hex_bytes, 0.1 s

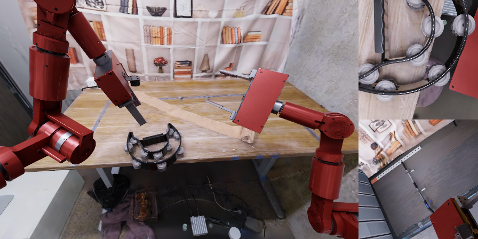R 119 232 447, -79 -1 62, -40 78 -49, 94. L -127 284 394, 31 94 12, 34 1 -94, 94. Base. Head 0 39. Camera 512, 0 63 78, 100 0 0

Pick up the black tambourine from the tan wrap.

8008008008008008000208008008008008008000008347E37FF800800
